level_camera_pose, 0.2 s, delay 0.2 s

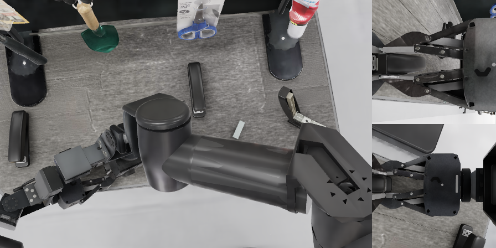R -151 884 88, -34 92 -17, -44 0 90, 26. L -161 922 84, 81 43 40, 44 1 -90, 29. Camera 942, 0 98 19, 100 0 0
R462721272466592483456500590026 L460730271581543540544501410029

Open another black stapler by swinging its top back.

R472708277463591482456500590015 L460731271581543541545501411000
